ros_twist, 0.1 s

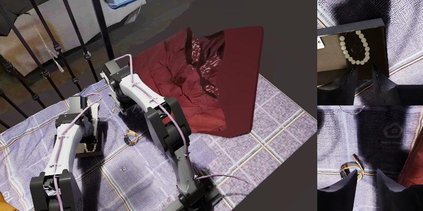R 428 -220 110, 25 0 -97, -1 -100 0, 30. L 420 -34 67, 24 -18 -95, -65 -76 -2, 23. Camera -37 -30 958, 41 -31 -86, -60 -80 0

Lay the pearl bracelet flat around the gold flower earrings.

right_twist: {linear: {x: 0.000, y: 0.000, z: 0.000}, angular: {x: 0.00, y: 0.00, z: 0.00}}
right_gripper: {position: 0.030}
left_twist: {linear: {x: 0.001, y: 0.003, z: 0.000}, angular: {x: 0.00, y: 0.00, z: 0.00}}
left_gripper: {position: 0.022}
